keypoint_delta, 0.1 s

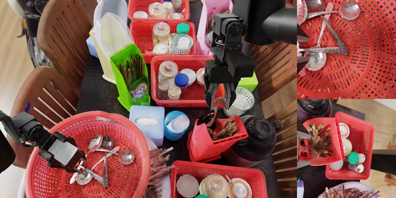R 196 567 295, 4 83 -55, -100 1 -5, 38. L -216 707 164, 35 92 -18, -51 2 -86, 27. Camera 880, 0 88 48, 100 0 0

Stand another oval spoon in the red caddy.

R499530498491500499513500500 L509524492503499507496499494
